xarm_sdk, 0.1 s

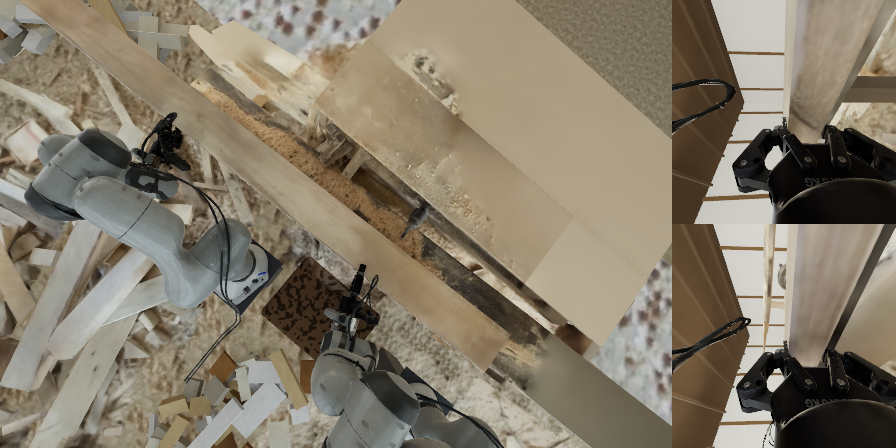R 249 53 27, 94 35 -3, -2 -2 -100, 53. L 245 959 26, 94 35 -4, -4 -2 -100, 53. Camera 196 127 1094, 11 9 -99, 63 -78 0
right.set_servo_cartesian([248.6, 52.6, 26.9, -91.5, -0.4, -69.8])
right.set_gripper_position(518)
left.set_servo_cartesian([244.6, 958.6, 26.0, -92.4, -0.5, -69.5])
left.set_gripper_position(517)

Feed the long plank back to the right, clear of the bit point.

right.set_servo_cartesian([249.2, 44.1, 38.6, -90.1, -0.4, -70.0])
right.set_gripper_position(125)
left.set_servo_cartesian([250.1, 951.7, 40.5, -90.2, -0.4, -70.0])
left.set_gripper_position(121)
